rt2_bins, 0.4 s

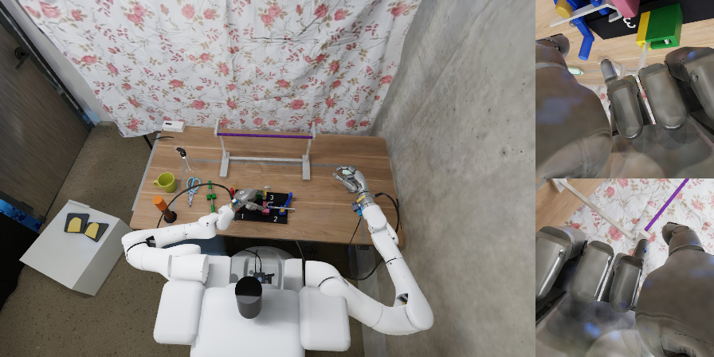R 489 -316 349, 42 86 -28, -82 49 30, 21, tips -59 -145 235, -56 -174 235, -29 -143 139, -8 -144 135, 11 -149 126. L 423 6 132, 0 -55 -83, 100 8 -5, 40, tips -67 142 222, -66 193 223, -33 154 124, -12 156 120, 8 162 113. Camera -193 -43 1420, 51 2 -86, 5 -100 0

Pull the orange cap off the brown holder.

0 128 128 128 128 128 128 191 128 129 128 128 128 128 128 128 128 128 128 128 128 128 128 124 164 138 124 130 130 129 128 127 128 127 130 128 128 128 128 128 128 128 128 128 128
